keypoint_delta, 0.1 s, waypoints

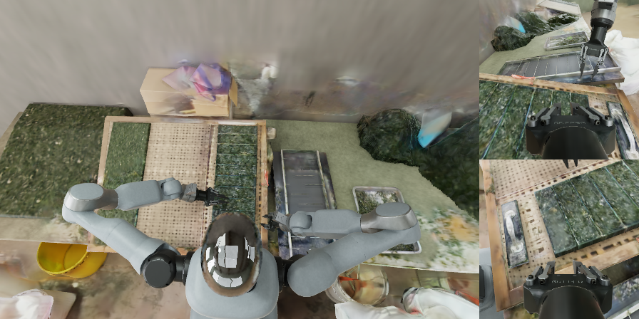R 130 1257 428, -46 82 34, 37 -17 91, 35. L -49 1173 503, 84 54 7, 0 13 -99, 19. Camera 1388, 1 84 54, 100 -1 0

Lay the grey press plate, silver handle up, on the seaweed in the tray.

R491497489497500495501500503 L492501498500503498499500507
